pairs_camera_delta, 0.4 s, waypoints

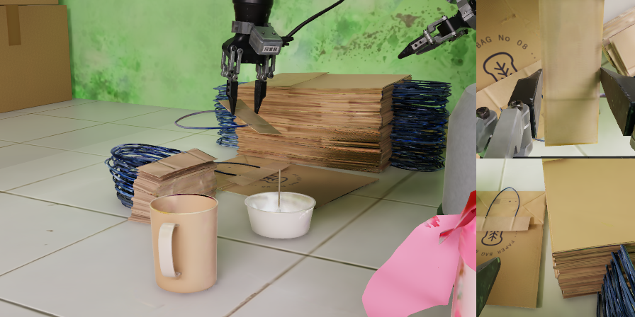R 321 -195 1262, -69 45 56, 54 -20 82, 101. L 12 -87 1152, -7 97 24, -89 5 -45, 43. Camera 341, 0 -97 -23

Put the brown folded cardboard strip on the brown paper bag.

L: position x=+32 y=-6 z=+30 rotation rx=+3.1 ry=-24.8 rz=-8.9 grip=-11
